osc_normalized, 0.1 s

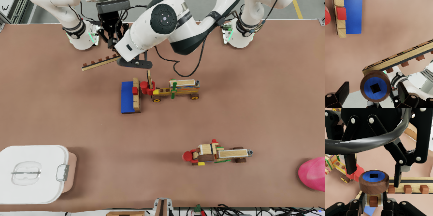R 327 -173 341, 61 16 -78, 55 -79 27, 32. L 349 -150 353, -38 -51 -77, 19 -86 47, 84. Camera 830 28 933, -35 -2 -94, 0 100 -2

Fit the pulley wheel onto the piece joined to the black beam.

[0.000, 0.000, 0.000, 0.000, 0.000, 0.000, 1.00, 0.003, 0.009, 0.005, 0.000, 0.000, 0.000, -0.86]
